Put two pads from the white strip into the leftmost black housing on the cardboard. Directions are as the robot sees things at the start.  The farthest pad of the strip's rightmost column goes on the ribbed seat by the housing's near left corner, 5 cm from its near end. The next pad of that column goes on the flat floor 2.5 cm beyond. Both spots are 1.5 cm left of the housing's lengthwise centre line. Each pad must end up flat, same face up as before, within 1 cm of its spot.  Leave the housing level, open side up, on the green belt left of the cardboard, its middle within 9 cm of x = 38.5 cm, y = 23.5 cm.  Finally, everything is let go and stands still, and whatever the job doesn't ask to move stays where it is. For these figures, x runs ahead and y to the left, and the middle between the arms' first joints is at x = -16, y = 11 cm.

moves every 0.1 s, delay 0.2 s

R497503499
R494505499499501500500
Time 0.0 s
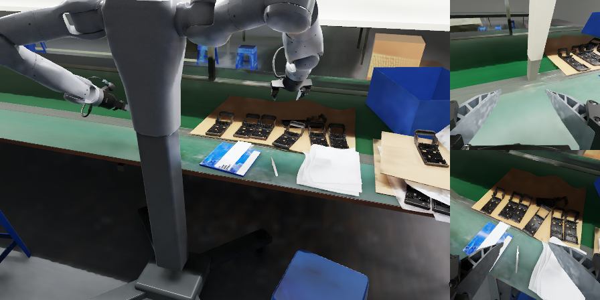C531 R558615535496584555600499508082e536519439 L390645589543558569585500447083e329552500

R486512497497503501500
R480517495495504502500
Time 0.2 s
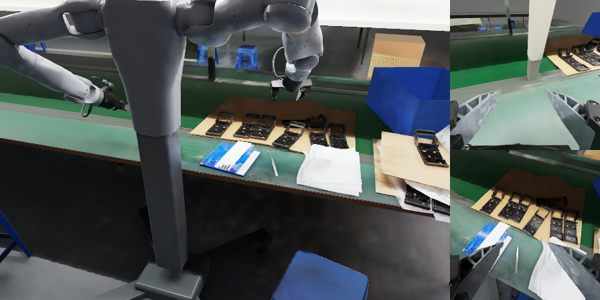C531 R558615535497583555600499508082e536519439 L390645589543558569585500447083e329552500

R469524493492506503500
R463529492490509503500
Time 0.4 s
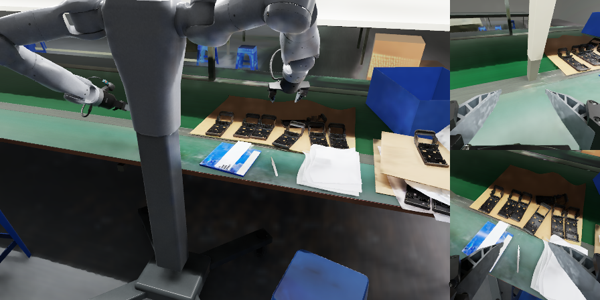C531 R557617535498584554600498506082e536519439 L390645589543558569585500447083e329552500

R455534491486511504500
R452537491484513505500
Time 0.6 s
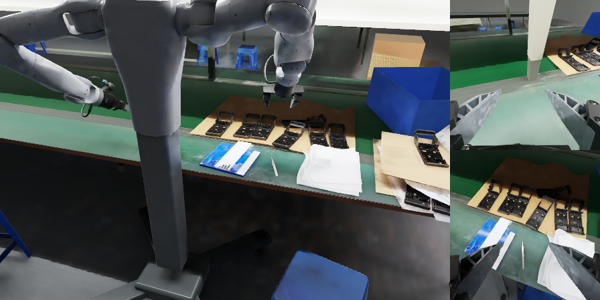C531 R550623533501588547600500498082e538521441 L390645589543558569585500447083e329552500

R449537493483513505500
R448538492483513505500
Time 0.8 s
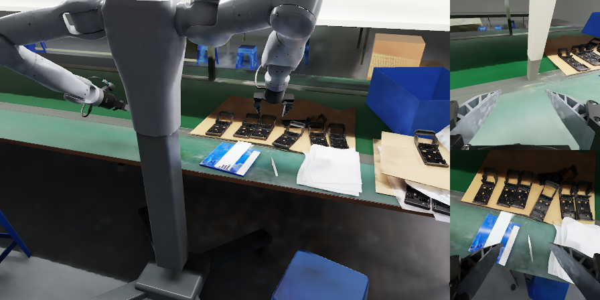C531 R543630530503593537599502487082e542524444 L390645589543558569585500447083e329552500

R448538493484512505500
R449539493484511505500
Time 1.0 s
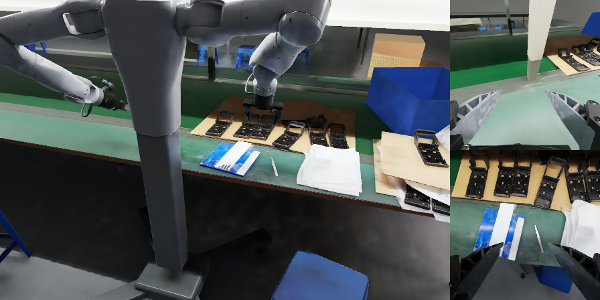C531 R534638528504597524597502474082e549529451 L390645589543558569585500447083e329552500

R455537494487508504500
R459536494490505503500
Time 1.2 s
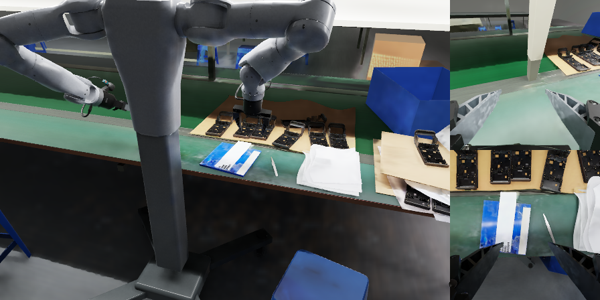C531 R524646526503599513593502463082e555536463 L390645589543558569585500447083e329552500

R468531493494503502500
R474525494497500501500
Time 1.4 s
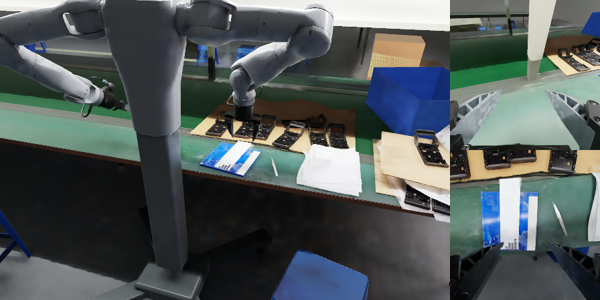C531 R516653525501600505590501457082e559543475 L390645589543558569585500447083e329552500

R484517494
R489511496
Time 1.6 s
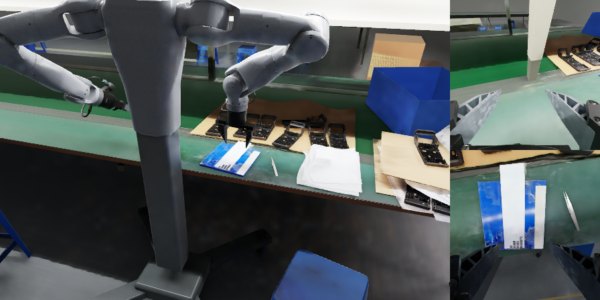C531 R511659524501600501589500455082e560547484 L390645589543558569585500447083e329552500

R496506498
R498503499
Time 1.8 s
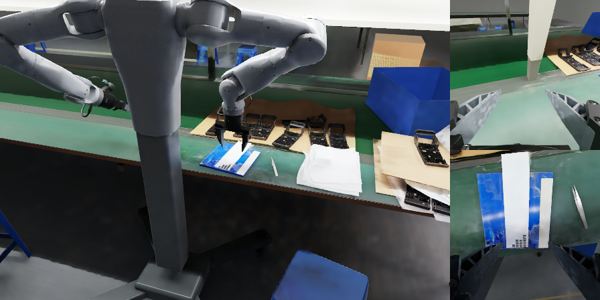C531 R508661523500600501589500455082e560550487 L390645589543558569585500447083e329552500

hold
hold
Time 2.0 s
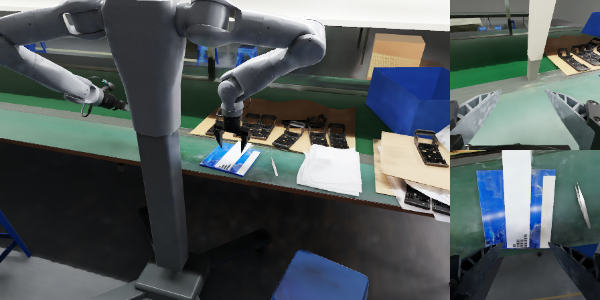C531 R507662523500600500589500455082e560551488 L390645589543558569585500447083e329552500

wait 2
R499503499500500500460
R499506499500500500460
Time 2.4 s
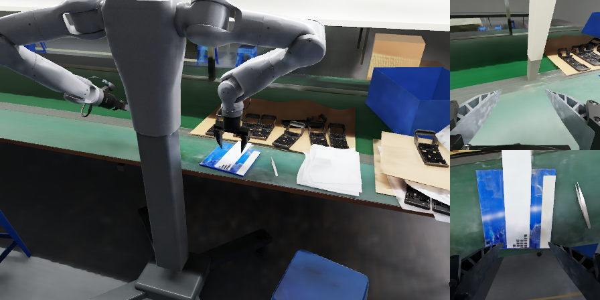C531 R507663523500600500589500455082e560551488 L390645589543558569585500447083e329552500

R498514497499501501460
R498520496499501501466
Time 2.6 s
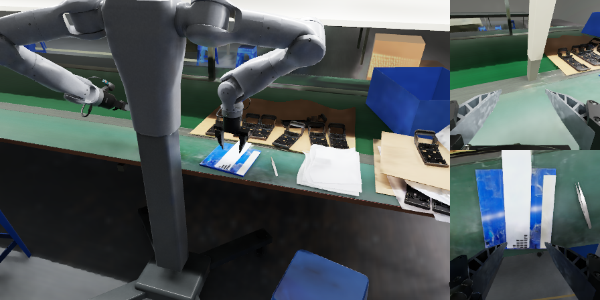C531 R507663523500600500589500455060e560552489 L390645589543558569585500447083e329552500

R498523496499500500479
R498524497499500500491
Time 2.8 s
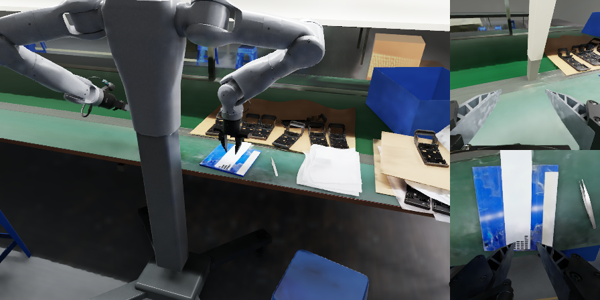C531 R507666523500600500589501454032e559553490 L390645589543558569585500447083e329552500

R498517498
R499511498
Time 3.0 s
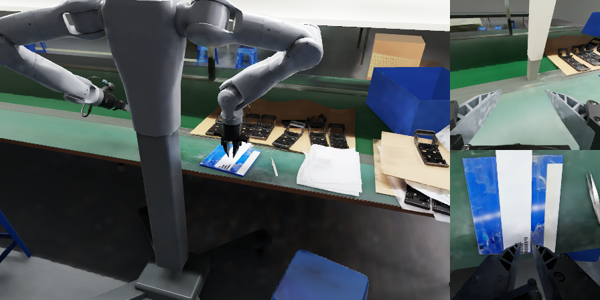C531 R506671522500600500589500454018e559555492 L390645589543558569585500447083e329552500

R499505499
R500502499
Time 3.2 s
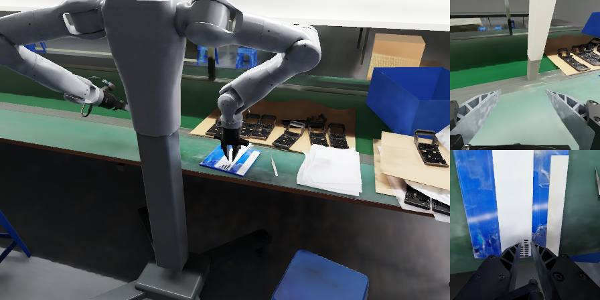C531 R506674522499600499589500454017e558557494 L390645589543558569585500447083e329552500

hold
hold
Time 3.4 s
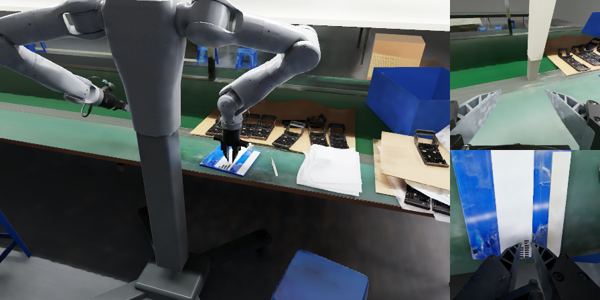C531 R506675522499600499589500454017e558558495 L390645589543558569585500447083e329552500

R500502500
R500504500
R500505500501499499500
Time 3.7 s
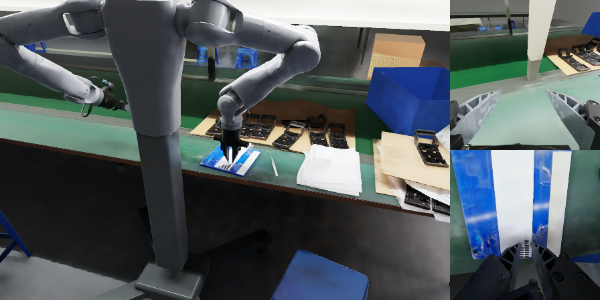C531 R506675522499600499589500454017e558558495 L390645589543558569585500447083e329552500

R500505499
R500504498
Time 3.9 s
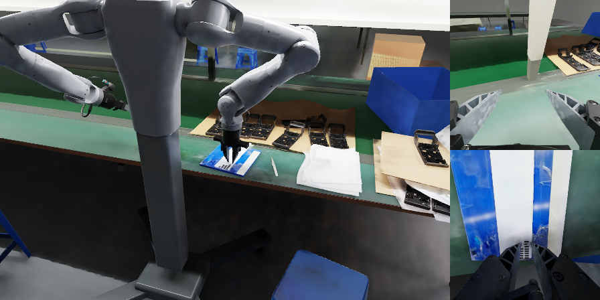C531 R506676522500600500589500454017e558558495 L390645589543558569585500447083e329552500

R500504499
R500502500
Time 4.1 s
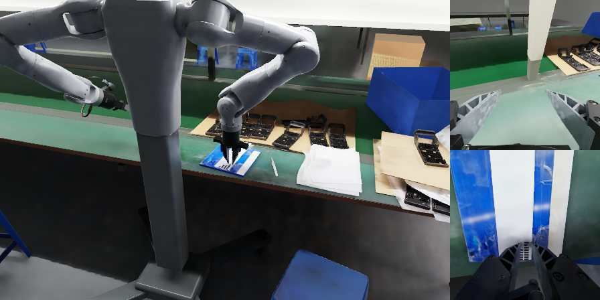C531 R506677522500600500589500455017e558559495 L390645589543558569585500447083e329552500

hold
hold
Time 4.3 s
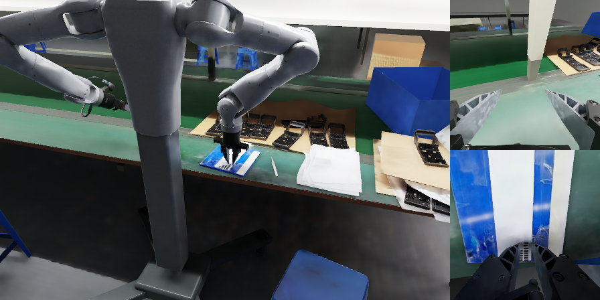C531 R506677521500600500589500455017e557559496 L390645589543558569585500447083e329552500

hold
R500500500500500500495
R500500500500500500495
R500500500500500500495
